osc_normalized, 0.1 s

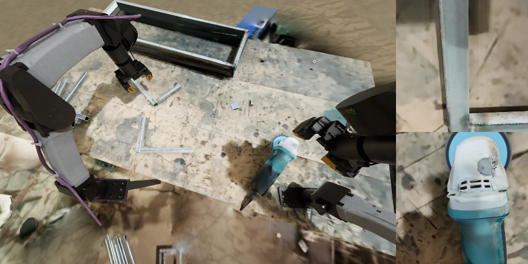R 157 -318 187, 25 -3 -97, -69 -71 -15, 92. L 441 279 93, 5 0 -100, 67 -74 3, 70. Camera 65 -4 549, 33 4 -94, 3 -100 -3

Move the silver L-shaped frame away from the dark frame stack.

[0.000, 0.000, 0.000, 0.002, -0.002, 0.004, -1.00, 0.000, 0.000, 0.000, 0.000, 0.000, 0.000, -0.48]
